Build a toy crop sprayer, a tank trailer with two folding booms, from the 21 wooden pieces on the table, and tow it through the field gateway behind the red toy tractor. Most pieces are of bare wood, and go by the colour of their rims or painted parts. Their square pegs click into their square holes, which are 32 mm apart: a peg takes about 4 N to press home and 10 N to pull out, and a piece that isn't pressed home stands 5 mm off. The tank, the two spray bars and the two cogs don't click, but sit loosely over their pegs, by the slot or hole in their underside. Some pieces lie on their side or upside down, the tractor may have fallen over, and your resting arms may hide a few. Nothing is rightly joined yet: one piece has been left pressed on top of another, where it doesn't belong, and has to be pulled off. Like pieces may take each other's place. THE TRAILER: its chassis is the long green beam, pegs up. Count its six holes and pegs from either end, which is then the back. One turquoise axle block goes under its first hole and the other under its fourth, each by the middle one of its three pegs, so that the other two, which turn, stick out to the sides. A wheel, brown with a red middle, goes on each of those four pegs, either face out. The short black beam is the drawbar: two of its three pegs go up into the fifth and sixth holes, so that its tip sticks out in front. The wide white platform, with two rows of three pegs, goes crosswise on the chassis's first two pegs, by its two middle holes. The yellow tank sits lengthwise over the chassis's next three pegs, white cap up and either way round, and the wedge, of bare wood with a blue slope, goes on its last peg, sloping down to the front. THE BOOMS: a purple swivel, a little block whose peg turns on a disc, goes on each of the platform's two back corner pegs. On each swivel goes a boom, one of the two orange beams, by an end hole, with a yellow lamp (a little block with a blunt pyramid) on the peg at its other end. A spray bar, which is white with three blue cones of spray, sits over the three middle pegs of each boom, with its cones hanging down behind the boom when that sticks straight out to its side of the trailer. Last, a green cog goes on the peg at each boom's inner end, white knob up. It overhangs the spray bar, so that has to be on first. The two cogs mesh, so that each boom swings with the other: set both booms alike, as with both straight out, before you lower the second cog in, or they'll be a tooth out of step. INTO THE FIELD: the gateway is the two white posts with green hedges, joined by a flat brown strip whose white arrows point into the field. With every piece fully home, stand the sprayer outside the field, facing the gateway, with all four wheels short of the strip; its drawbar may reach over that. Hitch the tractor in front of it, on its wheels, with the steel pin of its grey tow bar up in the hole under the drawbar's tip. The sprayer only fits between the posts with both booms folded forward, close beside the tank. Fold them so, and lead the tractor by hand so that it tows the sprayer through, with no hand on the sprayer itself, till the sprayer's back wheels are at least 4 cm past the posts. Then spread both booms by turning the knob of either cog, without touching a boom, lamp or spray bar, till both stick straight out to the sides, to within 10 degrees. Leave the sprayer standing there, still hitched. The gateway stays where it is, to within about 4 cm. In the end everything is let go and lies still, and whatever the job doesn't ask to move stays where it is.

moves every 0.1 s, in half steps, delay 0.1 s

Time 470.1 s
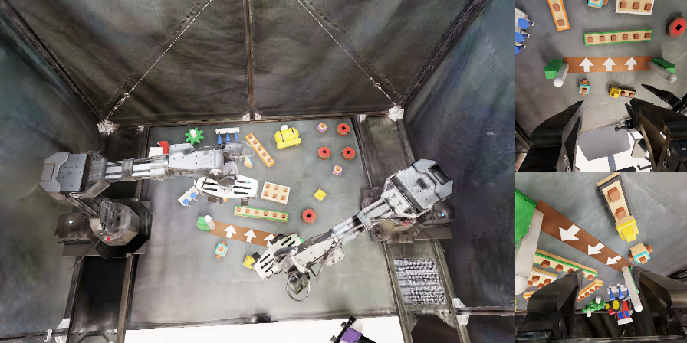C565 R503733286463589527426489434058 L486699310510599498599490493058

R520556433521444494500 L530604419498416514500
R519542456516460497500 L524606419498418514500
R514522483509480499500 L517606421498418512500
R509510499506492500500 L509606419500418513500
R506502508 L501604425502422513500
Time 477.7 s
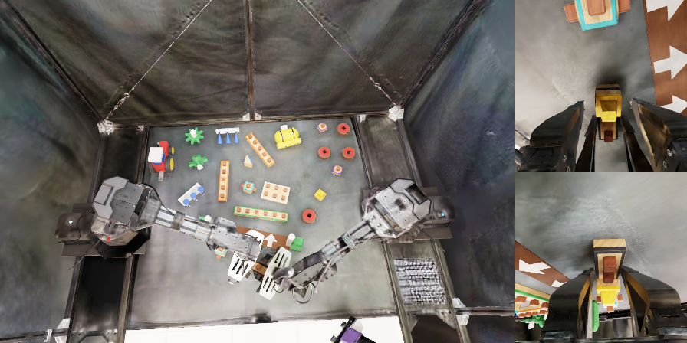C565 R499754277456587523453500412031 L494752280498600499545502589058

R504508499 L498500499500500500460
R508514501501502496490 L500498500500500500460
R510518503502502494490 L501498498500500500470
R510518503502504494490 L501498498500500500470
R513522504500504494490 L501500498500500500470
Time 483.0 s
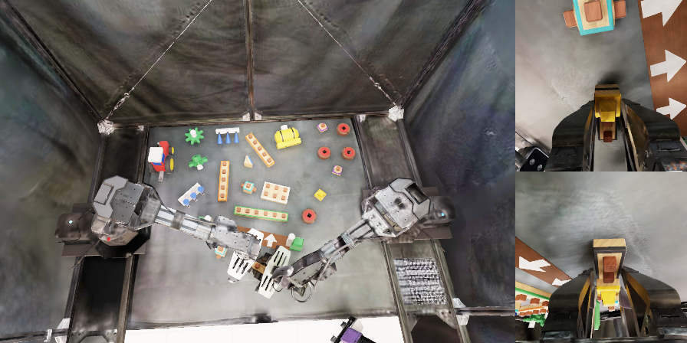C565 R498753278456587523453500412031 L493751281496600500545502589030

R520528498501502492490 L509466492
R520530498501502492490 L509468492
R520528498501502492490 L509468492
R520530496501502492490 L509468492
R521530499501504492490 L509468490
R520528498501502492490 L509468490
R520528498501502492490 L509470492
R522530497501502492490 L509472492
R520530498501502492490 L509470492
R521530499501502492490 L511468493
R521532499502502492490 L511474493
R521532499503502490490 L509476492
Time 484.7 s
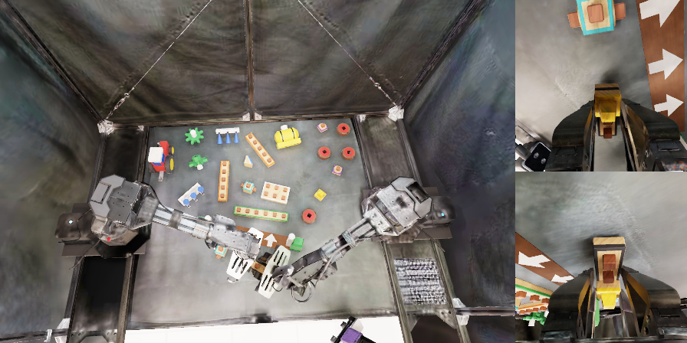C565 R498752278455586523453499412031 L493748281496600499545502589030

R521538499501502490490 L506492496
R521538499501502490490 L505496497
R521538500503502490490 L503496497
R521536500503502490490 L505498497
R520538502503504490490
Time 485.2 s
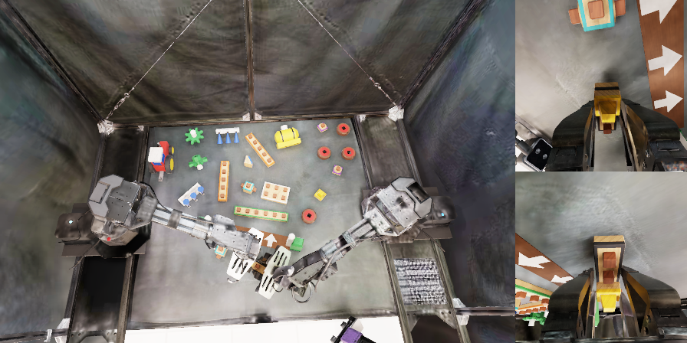C565 R498752277455586523453499412031 L494747281498600499545502589030

R518536502503502490490
R520538502501502490490
R518538504501502490490
R518536504501502492490
R518538504501504490490
R518536502503502490490
R519540506503504490490
R500500500500500500490 L500500500
hold
R502506501
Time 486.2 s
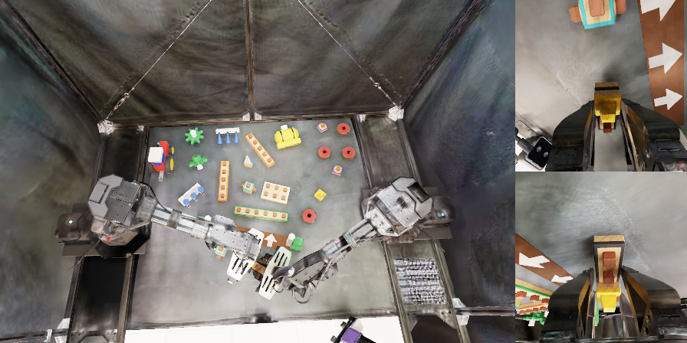C565 R499751277455586523453498412031 L494746280499600499545502589030

R504516501 L499510504
R501516503 L499510504
R501516503 L499510504
R501514503 L498522506
R501514503 L496536507503500505490
R499516502 L496546507503498505490
R498516506 L492558510502498507490
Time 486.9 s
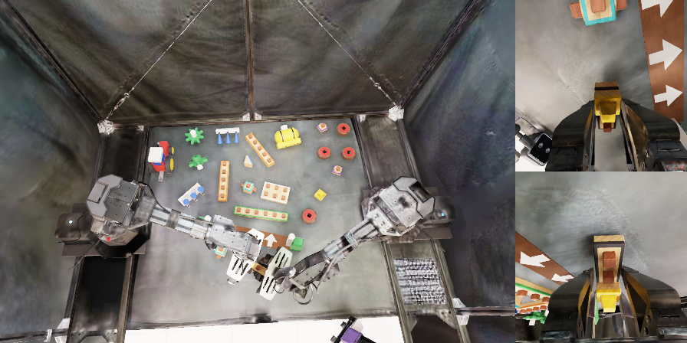C565 R499751276455587522453498412031 L495746279500600498546501589030

R496512505 L490554511501498509490
R495508509 L487546513503498509490
R493504508 L486542512503498509490
R494504506 L486542512503498509490
R493504508 L486542512503498509490
R494504506 L486542512503498509490
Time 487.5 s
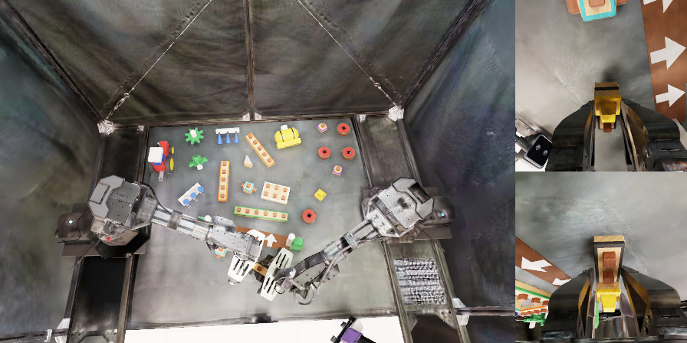C565 R500752276456587523453499412031 L496748279501600498546501589030

R494504506 L486538512503498509490
R496502507 L486536510501498509490
R494500506 L486536510501498509490
R494502504 L486536510501498509490
R494500506 L486536512503498509490
R496502507 L486536512503498509490
R496502507 L486536510502498507490
R496502507 L486536510501498509490
R494500506 L486538510501498509490
R494500504 L488534511502498507490
R496502507 L486536512503498509490
R494502506 L486534510501498509490
R494500506 L486534510501498509490
R494500504 L486536510503500509490
R494500506 L486536510503498509490
R496502507 L486534510503498509490
R494500504 L486534510501498509490
R494500506 L488534511502498507490
R494500506 L486534510501498509490
R496502507 L486536512503498509490
R496500507 L486536510503498509490
R494500504 L486536510503498509490
R494500506 L486534510501498509490
R494500506 L486534510501498509490
R494500504 L486534510504498508490
R495502509 L488534511504498508490
R494500506 L486534510501498509490
R496500507 L486534512501498509490
R494500504 L486534510501498509490
R496502507 L486534510504498508490
R494500504 L486536510503498509490
R494500504 L486534510501498509490
R494500504 L487536513501498509490
R496502507 L486534510501498509490
R499512508501502498490 L488534511504498508490
R501520509503502497490 L486534510504498508490
R504528508 L486534510501498509490
R504528508504500495490 L488534511501498509490
R506534506502500492490 L486532510501498509490
R506532508502502494490 L489528509502498507490
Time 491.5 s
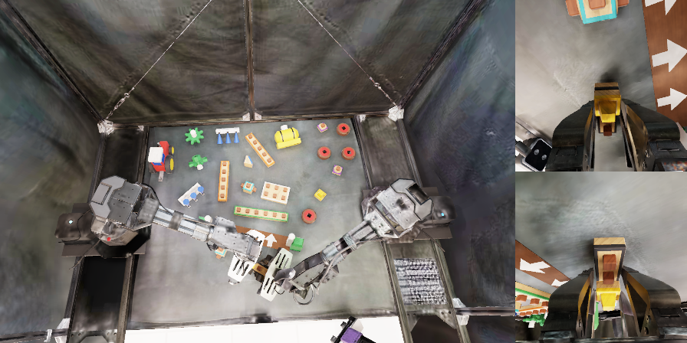C565 R500753276456587523453500412031 L495749279500600499546501589030

R502522507501500496490 L489528509502498507490
R498514506503500499490 L490528511502498507490
R499514504 L490526511502498507490
R500516506 L490528511502498507490
R499514504 L490528511502498507490
R499514504 L491526510503500505490
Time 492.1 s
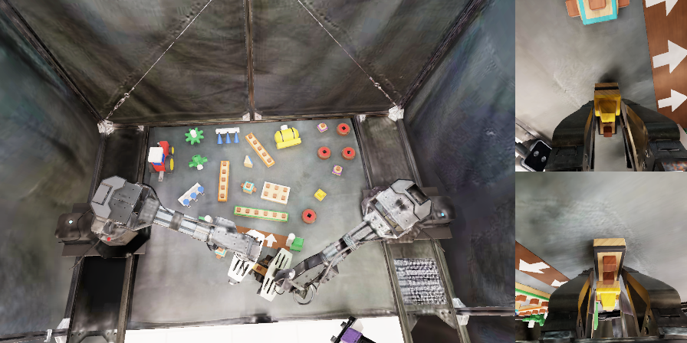C565 R500754276456587524453500412031 L495750279499600499546502589030

R500514506 L491526508503500505490
R500514506 L489526509502498507490
R501514504 L491526510502498507490
R500514506 L491526510502498507490
R501514504 L491526510502498507490
R500514506 L489524509502498507490
R500514506 L491524510503498505490
R500514506 L491526510503498505490
R500514506 L491526510502498507490
R500514506 L491526510502498507490
R500514506 L491526510502498507490
R498512506 L489526509502500507490
R501512504 L491522510
R500514506 L491526510502498507490
R500514506 L491526510502498507490
R500514506501500498517 L491526510502498507528
R501512504501500498517 L491522508503500505528
R501510504501500498514 L491518510501498504523
R503500497 L489514509503500505505
R502498494 L487512506
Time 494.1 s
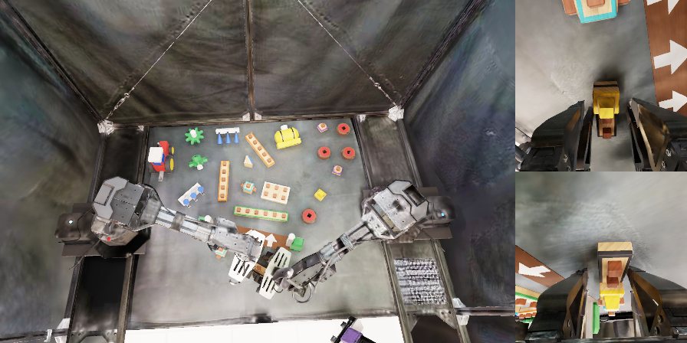C565 R499756278456587524453501412046 L495751280499600499546501589056

R502500494 L490510505
R502500494 L491506503
R509492490 L496490501
R513480487 L502476501
R521466488 L504458499
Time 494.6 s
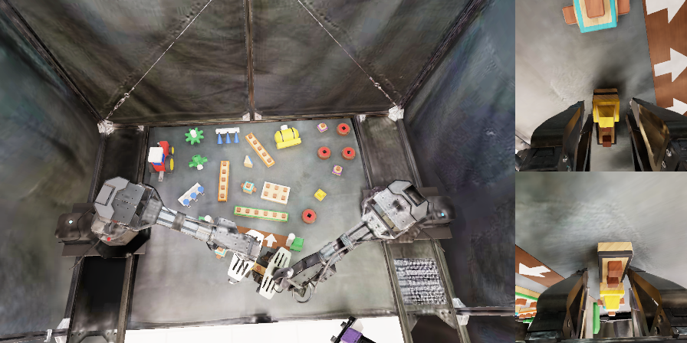C565 R500756278457587524453501412046 L493753281496600500545502589057

R525450481 L509438497
R521442480 L511434497498500493500
R515446480 L512436495496500492500
R511464487 L514454496498500493500
R503474490 L514466496498500493500
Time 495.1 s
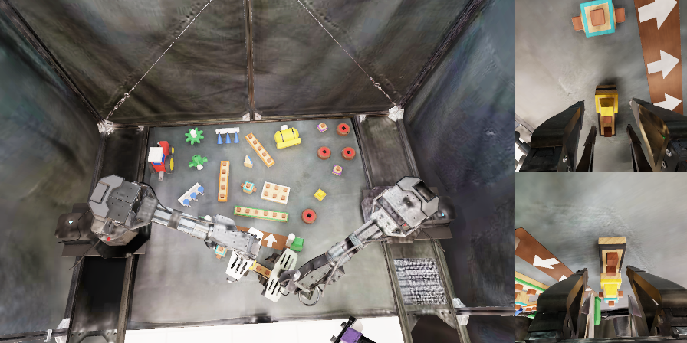C565 R504750276458587525453502412046 L493746281494600500545502589057

R500482494 L513474498498500493500
R500482494 L512476495498500493500
R498482493 L512476495498500493500
R500482494 L512476495498500493500
R500486494 L511480497497500495500
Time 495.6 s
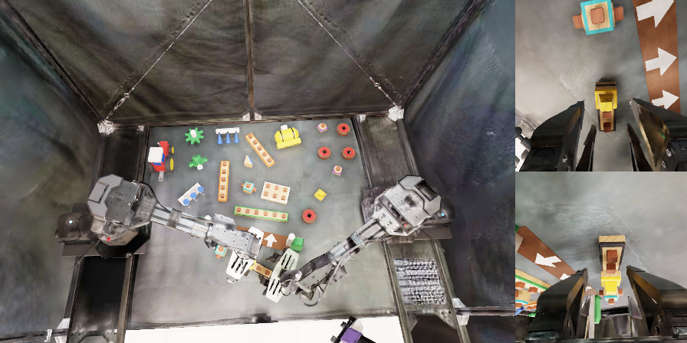C565 R504748275458587525453502412046 L493744281495600500545502589057

R499490496 L507490498
R501496498 L503496499
hold
hold
hold
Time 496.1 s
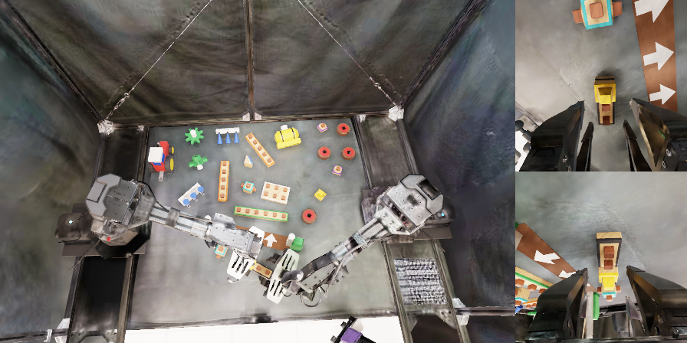C565 R504747275457587524453501412046 L494742281497600499545502589057

hold
R503496499500500500511 L501492498
R506494496500500500511 L499486496
R508492494501498498506 L502482494500498500500
R508492494 L502480494
R508492494 L501482496
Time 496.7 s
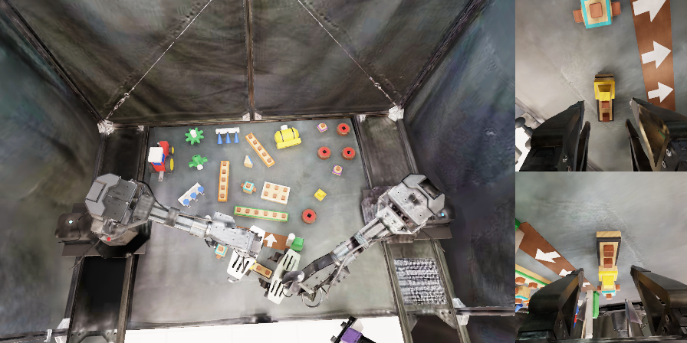C565 R505746274457587524453502411056 L495740281497600499545502589057

R508492496 L501484496
R506494496 L500486494
R505498497 L499492496
R503500497 L499496496
L499498496
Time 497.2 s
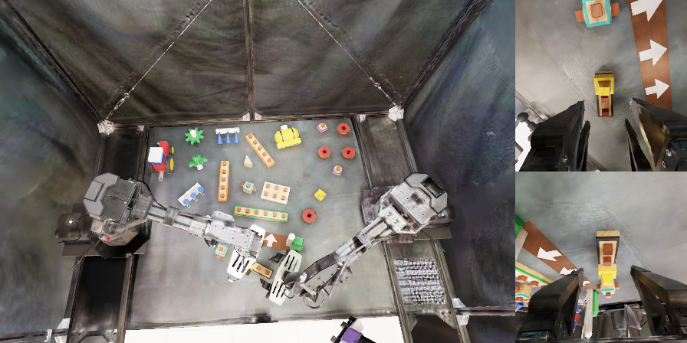C565 R506744274457587524454502411056 L495737281497600499545502589057

L499498496
hold
hold
hold
hold
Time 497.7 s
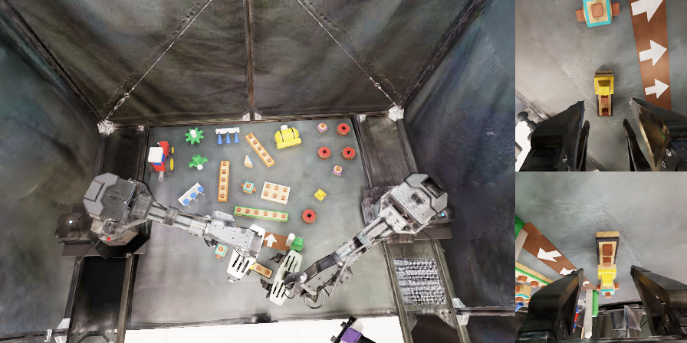C565 R506744273457587524454502411056 L495737281497600499544502590057

L499500496
hold
L499500496
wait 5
R492514506
R487524508
R476550515
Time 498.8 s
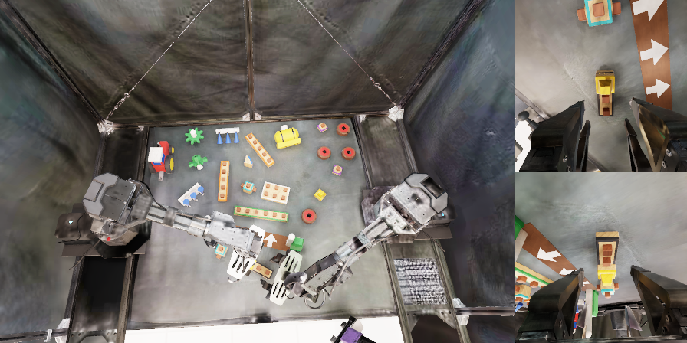C565 R506745273457587523454501411056 L495737280497600499544502590057

R467568523
R468564527
R471552524
R481530513
R485514508
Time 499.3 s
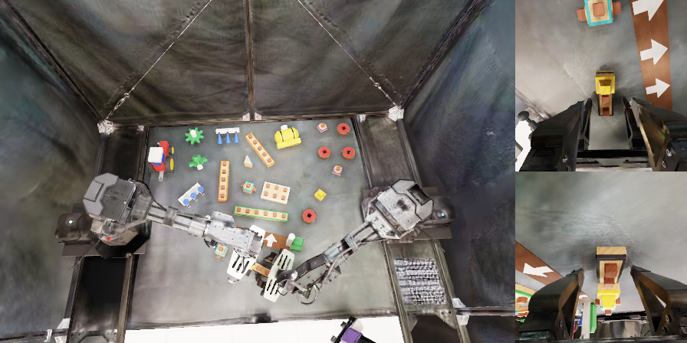C565 R502755276457587524455502411056 L495737280497600499544502590057

R489506507
R490506505
R491506508
R489504507
R493506508
R496504505
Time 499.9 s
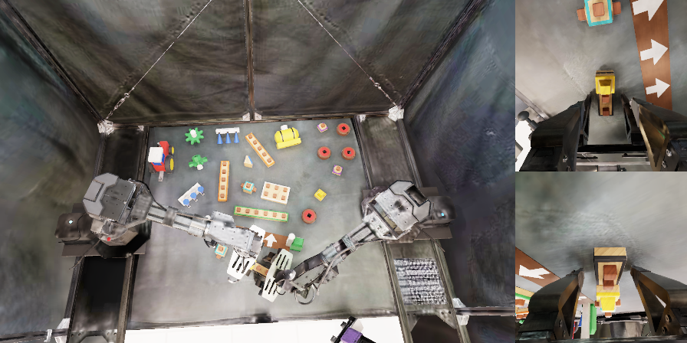C565 R501756276457587523455501411056 L495737280497600499544502590057

R499502504
R499504502
R501504503
R503504503
R501504503
hold
hold
R503504503
R503504503
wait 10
R506488494
R513478492
R524452485
R534430473
R529424469498494506500
